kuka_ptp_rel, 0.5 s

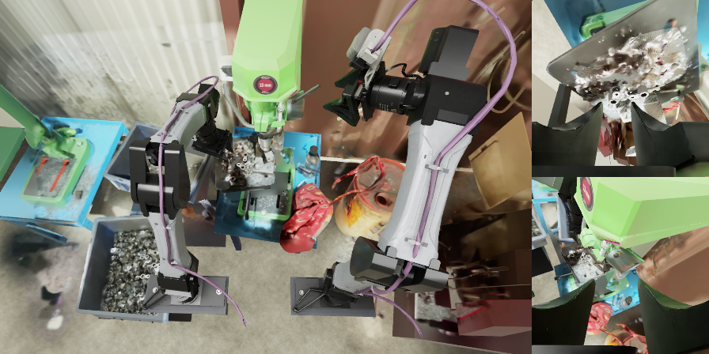R joints -16 87 117 -74 -65 -60, 330 -147 422, 54 79 -30, 84 -46 30, 52. L joints -5 118 97 -62 2 -75, 408 120 76, 11 -5 -99, 93 -34 12, 34. Camera -82 -18 831, 48 1 -88, 2 -100 0

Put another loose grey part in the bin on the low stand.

R: GRIP(52.0)
L: PTP_REL {A1 -0.22, A2 0.47, A3 0.69, A4 -0.15, A5 -0.04, A6 -0.20}
L: GRIP(34.6)
